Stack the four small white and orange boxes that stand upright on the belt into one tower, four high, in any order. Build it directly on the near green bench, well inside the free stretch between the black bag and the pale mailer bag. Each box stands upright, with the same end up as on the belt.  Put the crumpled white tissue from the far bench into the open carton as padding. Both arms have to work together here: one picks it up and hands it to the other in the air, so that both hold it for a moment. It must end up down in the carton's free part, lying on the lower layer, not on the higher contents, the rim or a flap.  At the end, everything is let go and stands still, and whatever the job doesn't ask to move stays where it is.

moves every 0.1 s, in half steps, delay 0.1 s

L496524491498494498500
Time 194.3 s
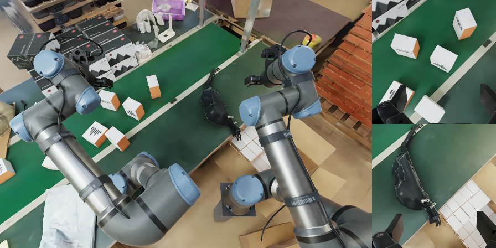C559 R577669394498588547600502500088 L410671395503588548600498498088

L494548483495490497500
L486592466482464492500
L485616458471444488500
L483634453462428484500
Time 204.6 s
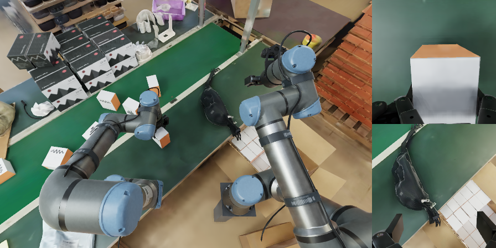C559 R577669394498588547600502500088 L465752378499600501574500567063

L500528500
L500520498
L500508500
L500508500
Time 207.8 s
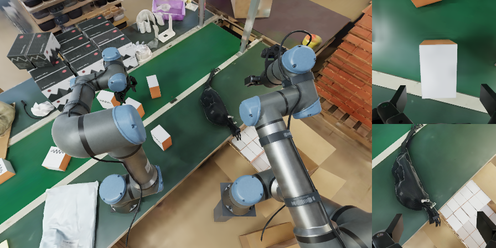C559 R577669394498588547600502500088 L420735429500600500551500586088

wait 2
L498516500
L498532498
L498562498
L497580497
L498584498
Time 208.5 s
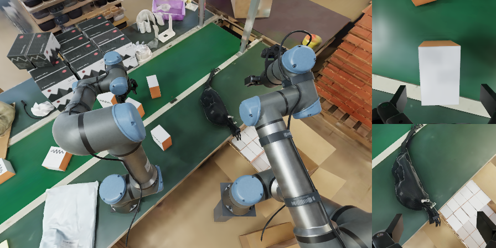C559 R577669394498588547600502500088 L420745429500600501551499586088

L498574498
L500554500
L500544498
L500526500
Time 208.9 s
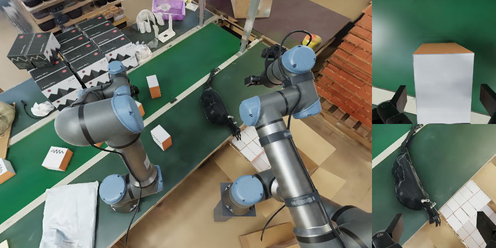C559 R577669394498588547600502500088 L419755428500600501551499586088

L500518500
L500508500498498500460
L500506500498498500460
L500502500498498500460
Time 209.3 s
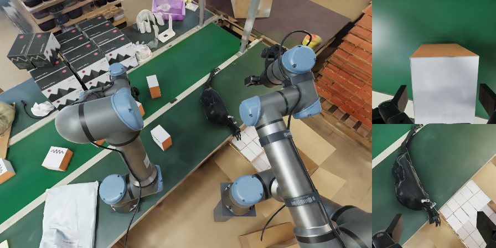C559 R577669394498588547600502500088 L419758428500600500551500586068

L500500500500500500460
L500500500500500500460
L500500500500500500460
L500480500500500500460
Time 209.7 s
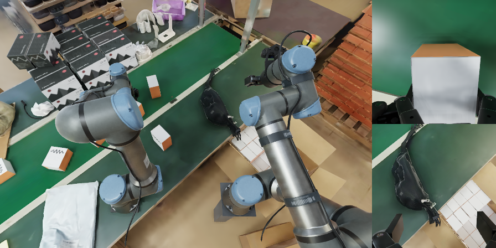C559 R577669394498588547600502500088 L419758428500600500551500586063

L500460500
L498418502
L498392502
L498394502
